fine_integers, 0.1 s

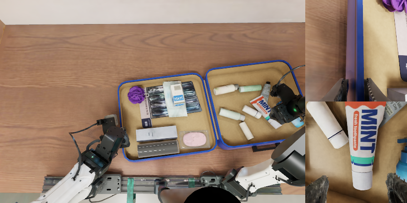R 268 -452 105, 12 7 -99, 47 -88 0, 61. L 206 160 44, 64 -16 -75, 13 -94 31, 15. Camera 18 16 914, 34 2 -94, 1 -100 -2
26831,-45210,10496,-30039,-7504,-2115,6081,20577,15977,4371,27069,3335,9589,1460

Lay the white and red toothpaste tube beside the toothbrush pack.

27238,-46185,11102,-29806,-7850,-2673,6076,20571,15980,4354,27058,3351,9580,752
